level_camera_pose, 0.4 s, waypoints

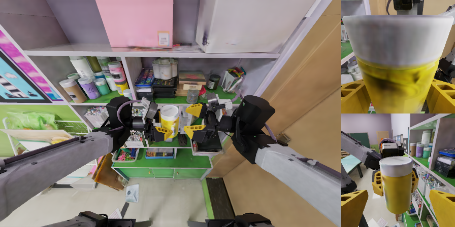R 66 241 238, -98 0 17, 17 2 98, 87. L -1 283 245, 100 4 -1, -1 -3 -100, 65. Camera 610, 1 67 74, 100 -1 0
R516560309402500517517502598087 L500571311600504499499497400065

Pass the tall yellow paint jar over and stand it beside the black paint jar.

R500561311400501508508502600087 L500571312600504500500497400052
